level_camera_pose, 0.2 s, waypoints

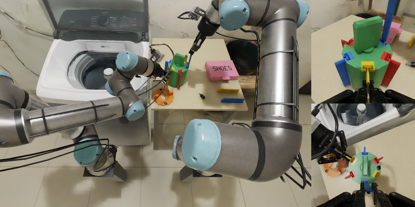R 180 492 593, -24 97 10, 40 0 92, 16. L 70 629 567, 57 70 42, 59 0 -81, 6. Camera 1611, 1 85 52, 100 -2 0
R545623398476597510540500592016 L518657392557570542559500419006

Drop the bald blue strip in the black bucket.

R559620407481598509529497596000 L518657392557570542559500419000
